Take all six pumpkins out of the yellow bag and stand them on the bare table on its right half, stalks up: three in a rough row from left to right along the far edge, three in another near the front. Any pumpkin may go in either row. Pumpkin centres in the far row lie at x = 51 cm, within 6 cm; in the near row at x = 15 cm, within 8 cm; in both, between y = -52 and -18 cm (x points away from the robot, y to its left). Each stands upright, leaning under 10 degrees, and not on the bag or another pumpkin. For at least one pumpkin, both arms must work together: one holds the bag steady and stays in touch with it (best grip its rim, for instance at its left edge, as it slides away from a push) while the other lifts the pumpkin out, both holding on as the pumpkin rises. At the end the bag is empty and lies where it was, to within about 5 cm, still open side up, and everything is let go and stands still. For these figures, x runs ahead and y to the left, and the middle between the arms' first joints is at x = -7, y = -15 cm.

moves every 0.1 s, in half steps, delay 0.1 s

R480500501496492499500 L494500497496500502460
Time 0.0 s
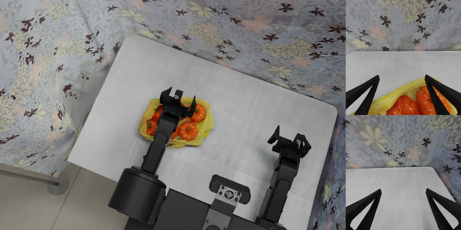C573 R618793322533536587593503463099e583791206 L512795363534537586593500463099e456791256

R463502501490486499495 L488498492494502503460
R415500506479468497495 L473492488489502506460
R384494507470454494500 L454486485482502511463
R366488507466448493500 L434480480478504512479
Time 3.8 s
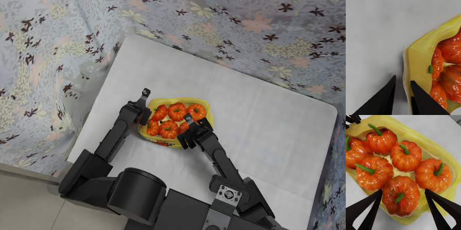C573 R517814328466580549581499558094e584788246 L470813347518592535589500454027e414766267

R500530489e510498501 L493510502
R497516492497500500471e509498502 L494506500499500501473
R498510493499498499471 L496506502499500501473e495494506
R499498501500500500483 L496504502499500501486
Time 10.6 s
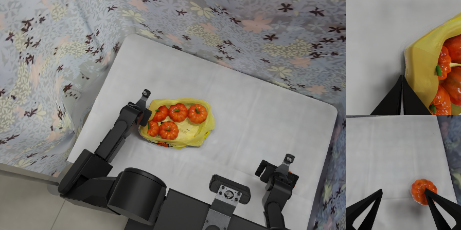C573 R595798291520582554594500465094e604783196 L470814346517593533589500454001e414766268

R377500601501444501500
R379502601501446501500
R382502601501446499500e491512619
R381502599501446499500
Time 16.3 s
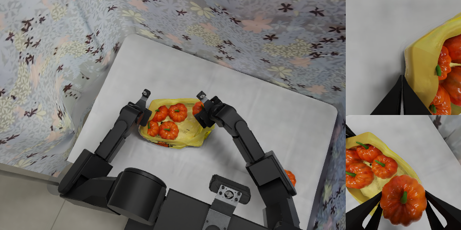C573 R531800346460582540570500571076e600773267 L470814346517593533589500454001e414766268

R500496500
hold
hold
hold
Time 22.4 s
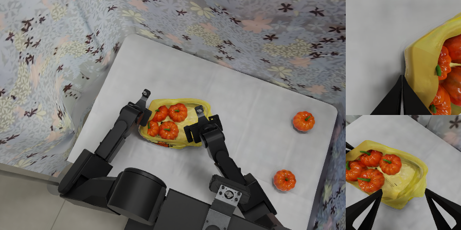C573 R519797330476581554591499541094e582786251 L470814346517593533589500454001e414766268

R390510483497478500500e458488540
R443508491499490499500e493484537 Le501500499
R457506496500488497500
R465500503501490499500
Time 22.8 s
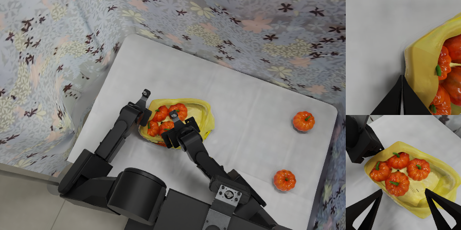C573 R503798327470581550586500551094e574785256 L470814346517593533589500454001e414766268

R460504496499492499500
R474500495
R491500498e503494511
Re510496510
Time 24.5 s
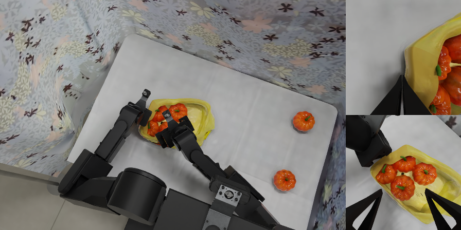C573 R497798327468581550584500554094e573783260 L470814346517593533589500454001e414766268

R500574494
R501590493
R501590484493502496500e505506488
R501578487494502497500e505502494
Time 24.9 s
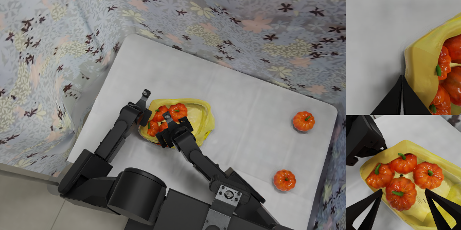C573 R497811328468581550584500553094e574784258 L470814346517593533589500454001e414766268

R501550493
R503534494
R498516496497500500471
R497510494497500500471
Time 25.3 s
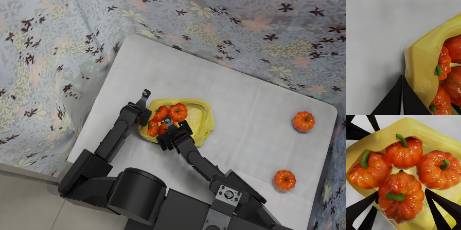C573 R498817328469581550584499554083e575784258 L470814346517593533589500454001e414766268

R498504496497500500483
R498504496499500499491
R497504497500500500491
R496504496499500501491
R498490496
R498474496
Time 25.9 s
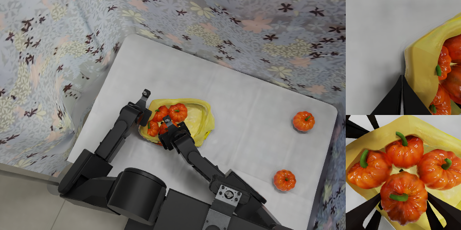C573 R498817327469581549584499554075e575784258 L470814346517593533589500454001e414766268

R503440497
R506410500e518486525
R510404501507500504490e524486525
R516412504509496502490
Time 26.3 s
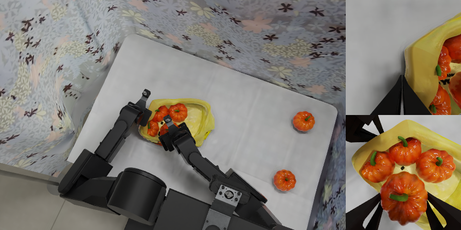C573 R499807325470583547585501553075e576783259 L470814346517593533589500454001e414766268

R511442500507498504490
R508458500506500503490
R509474502
R505478507506500503490e512492514
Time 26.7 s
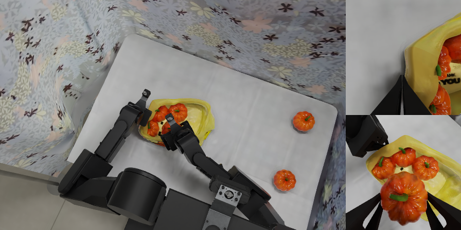C573 R500801324469583547584501554075e579782261 L470814346517593533589500454001e414766268

R505484507e512492514
R503488506
R500488503
R499488501
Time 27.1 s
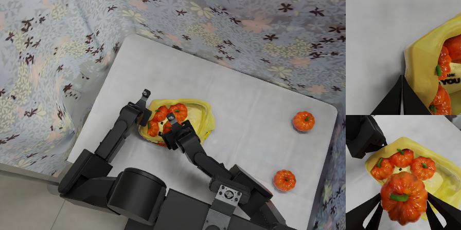C573 R501801324470583547584500553075e580781262 L470814346517593533589500454001e414766268

R499490501
R500494503
hold
hold
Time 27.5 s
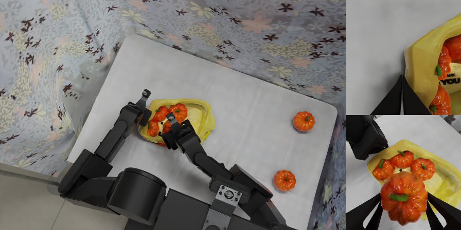C573 R501799325469582548584500554075e580781262 L470814346517593533589500454001e414766268

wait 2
R518500492500508500490
R536502484500514500490
R574506462500526500490
R600512445497538500490
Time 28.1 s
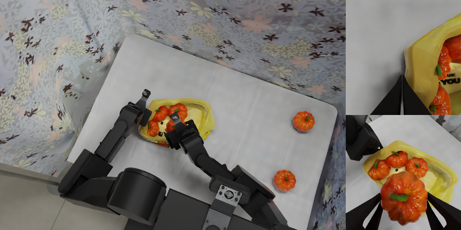C573 R509798324476581554590497544075e584783258 L470814346517593533589500454001e414766268

R618514429496542504490
R625508436497546506490
R631504435499548504490
R628506436500548503490
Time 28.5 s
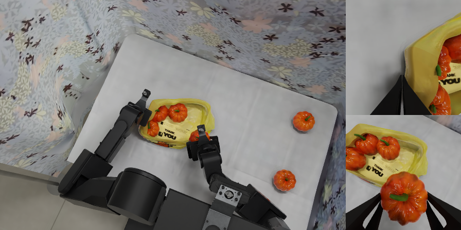C573 R535801311494581558599498513075e594787240 L470814346517593533589500454001e414766268

R626506434499548504490
R631508435497550503490
R633506435499550501490e518500383
R633508435499550501490e509496381
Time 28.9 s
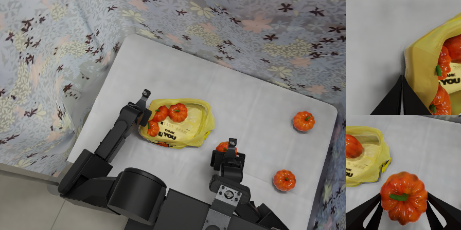C573 R561802299513581558598499479075e602787221 L470814346517593533589500454001e414766268

R629516431497550503490
R629516440499548501490
R604534452499530499490
R578554460499514499490e523476431
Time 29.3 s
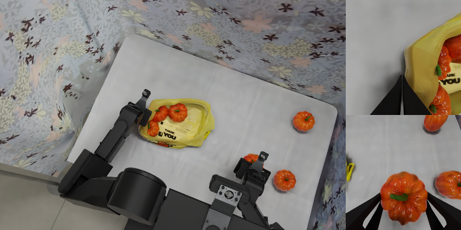C573 R584805289527581553588502452075e606784204 L470814346517593533589500454001e414766268

R544568470494506497490e502486448
R525572479493508499490
R507560490493504499490
R507544490493504499490
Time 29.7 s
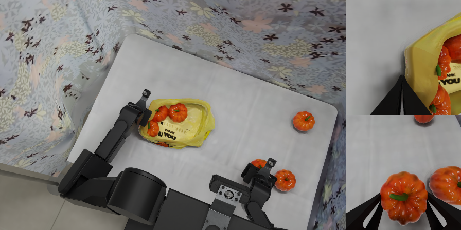C573 R590815286529580552587501450075e608782197 L470814346517593533589500454001e414766268

R500528492496502502526
R500518492496504502526
R500514492496504502520
R498514493
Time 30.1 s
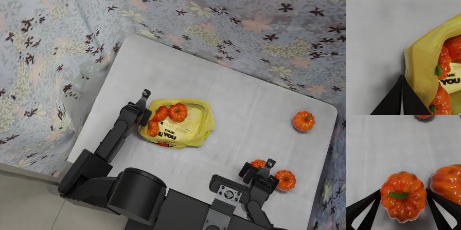C573 R590817286529581552587500451099e608782196 L470814346517593533589500454001e414766268

R498512493
R498512493
R496510496
R497506497
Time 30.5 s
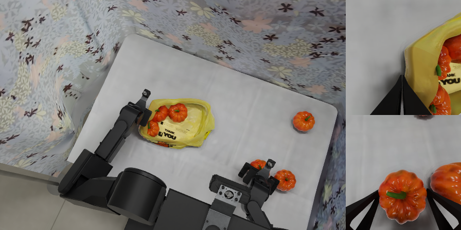C573 R590819285529581550586500450099e607782196 L470814346517593533589500454001e414766268

hold
hold
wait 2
R500478500
R500456500
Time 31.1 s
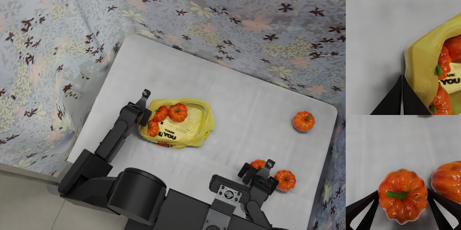C573 R590819284530582548586498449099e607782197 L470814346517593533589500454001e414766268

R489406512504498501495
R482366519507496501495
R436386563513472504500
R393430592512454505500e465530585
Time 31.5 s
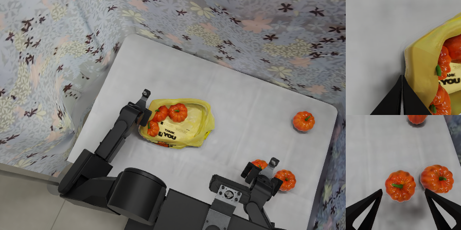C573 R587801287529582550588497453094e606784203 L470814346517593533589500454001e414766268

R367474597503448506500e444534593
R367492597503452506500
R376500598501448499500
R379502598501448499500
